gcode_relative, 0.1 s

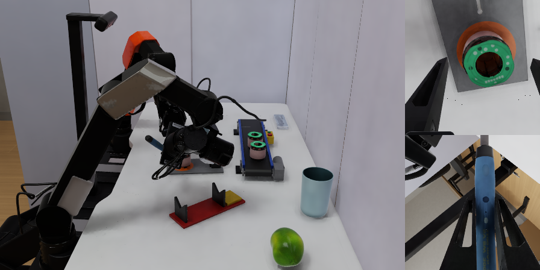R 223 -145 120, -43 74 -51, -18 -62 -76, 15. L 258 -16 63, 29 -4 -96, -10 -100 1, 70. Camera 354 -1099 573, -3 92 -40, 100 4 0

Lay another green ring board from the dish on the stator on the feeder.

T1 G91 G1 X0.0 Y0.0 Z0.0 A0.0 B0.0 C0.0 S0.0
T2 G91 G1 X-1.3 Y-0.3 Z-0.7 A0.0 B0.0 C0.0 S70.2
